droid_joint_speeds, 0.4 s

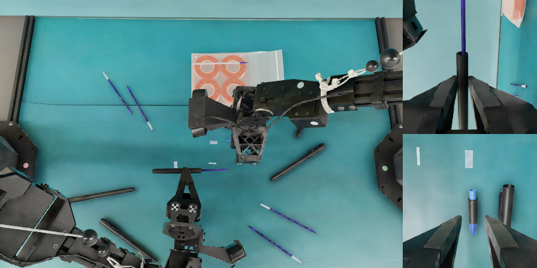R joints -10 14 22 3 45 -14, 68 -69 37, 1 14 -99, 100 2 1, 20. L joints -29 47 -3 73 107 -44, -31 33 103, 99 -10 1, 1 3 -100, 9. Camera -167 7 801, 30 0 -95, 1 -100 0

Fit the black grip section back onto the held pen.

[0.00, 0.00, 0.00, 0.00, 0.00, 0.00, 0.67, 0.00, 0.00, 0.00, 0.00, 0.00, 0.00, 1.00]
